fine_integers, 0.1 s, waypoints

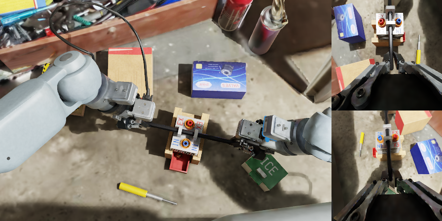R 279 -124 147, 17 47 -87, 94 -35 0, 12. L 353 79 149, -16 -43 -89, -94 34 0, 12. Camera 110 67 1177, 26 -3 -97, -13 -99 0
27883,-12447,14676,-22811,-15888,-6104,1219,35293,7937,14855,15705,-22266,3756,1205

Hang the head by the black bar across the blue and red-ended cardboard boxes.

27989,-12566,16704,-22827,-15888,-6150,0,35407,7816,16863,15689,-22267,3831,0
